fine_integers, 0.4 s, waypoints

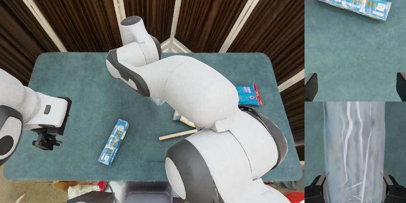R 599 26 115, -18 -11 -98, -68 73 5, 51. L 323 258 305, -2 0 -100, -100 0 2, 85. Camera 220 -35 847, 37 2 -93, 7 -100 1
59893,2632,11489,10851,-27219,449,5135,32305,25797,30538,22076,-22128,-174,8496

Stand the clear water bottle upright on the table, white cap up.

58846,4315,14486,14729,-24797,-5065,1201,32302,25797,30535,22075,-22127,-175,8497
